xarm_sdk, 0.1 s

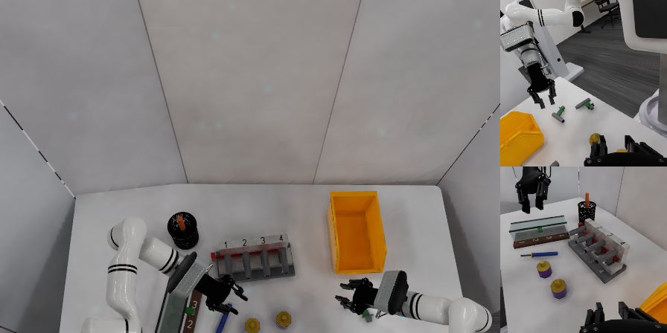R 340 -192 150, 34 63 -70, 88 -47 0, 30. L 309 79 210, -33 -72 -61, -72 61 -33, 28. Camera 56 58 1359, 48 -2 -88, -3 -100 0
right.set_servo_cartesian([339.6, -192.1, 150.0, 179.9, -45.3, 62.0])
right.set_gripper_position(411)
left.set_servo_cartesian([308.7, 78.7, 210.1, -151.9, -46.1, -151.2])
left.set_gripper_position(379)

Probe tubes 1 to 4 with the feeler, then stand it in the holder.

right.set_servo_cartesian([339.4, -192.3, 150.2, 179.8, -45.3, 62.1])
right.set_gripper_position(412)
left.set_servo_cartesian([313.1, 86.3, 208.7, -153.5, -39.8, -156.7])
left.set_gripper_position(372)
